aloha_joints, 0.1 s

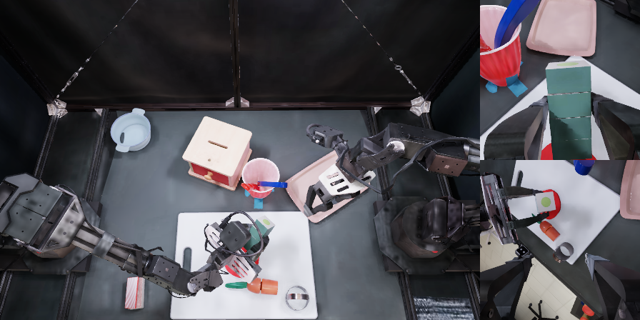R joints -16 -30 32 22 67 40, 4 -181 246, -25 42 -87, 44 -75 -49, 60. L joints -21 25 14 83 53 -125, -20 -54 115, 59 -67 -46, -73 -68 7, 36. Camera -230 -25 937, 45 2 -89, 0 -100 -2
[-0.363, 0.432, 0.253, 1.449, 0.917, -2.173, 0.61, -0.278, -0.517, 0.550, 0.381, 1.174, 0.699, 1.00]

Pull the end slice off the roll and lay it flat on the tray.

[-0.351, 0.480, 0.193, 1.633, 0.888, -2.200, 0.01, -0.278, -0.517, 0.550, 0.380, 1.174, 0.699, 1.00]
